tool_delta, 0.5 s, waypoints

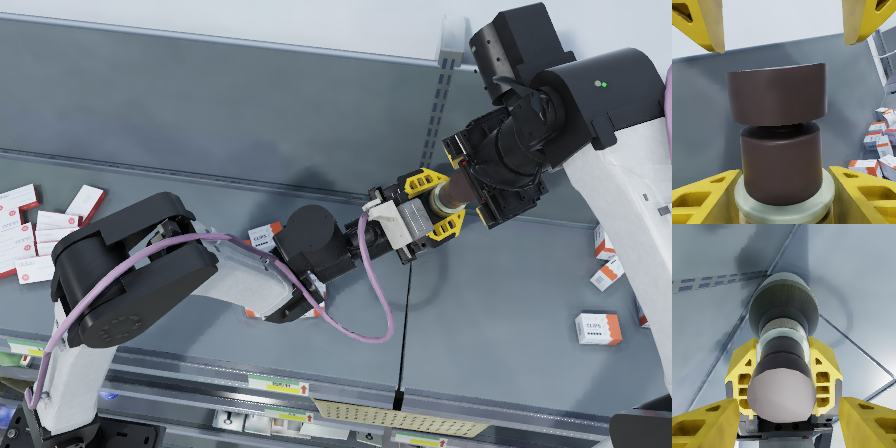R 156 526 360, -10 94 34, 45 35 -83, 51. L 141 595 386, 90 -26 36, 44 37 -82, 41. Camera 801, 0 86 51, 100 0 0

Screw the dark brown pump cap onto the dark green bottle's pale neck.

R552571459506518493501 L508466507501504482459
